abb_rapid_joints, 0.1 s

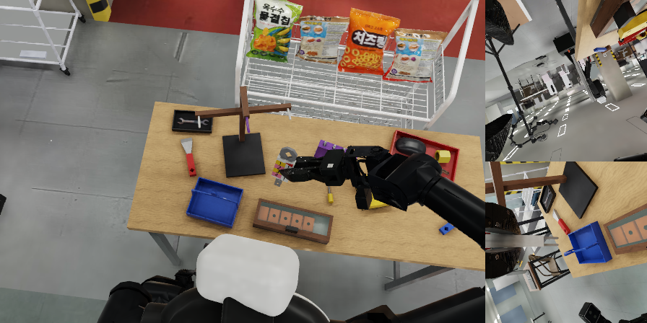R joints 60 -117 -52 -113 82 -20 -28, 434 -74 266, 11 83 -54, -88 33 33, 16. L joints 34 4 -7 -123 15 60 -71, 133 -79 85, 3 -100 -1, -43 -2 90, 94. Camera -8 16 1328, 39 2 -92, 9 -100 2
T_ROB_R: MoveAbsJ [59.7,-117.2,-52.4,-113.2,81.7,-20.3,-28.3], vmax, fine, tool0;
T_ROB_R: g_MoveTo 16.1;
T_ROB_L: MoveAbsJ [33.9,4.0,-7.4,-123.4,14.6,59.7,-71.1], vmax, fine, tool0;
T_ROB_L: g_MoveTo 93.6;

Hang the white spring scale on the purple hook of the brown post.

T_ROB_R: MoveAbsJ [63.0,-129.0,-54.2,-105.2,91.3,-12.6,-37.2], vmax, fine, tool0;
T_ROB_R: g_MoveTo 0.0;
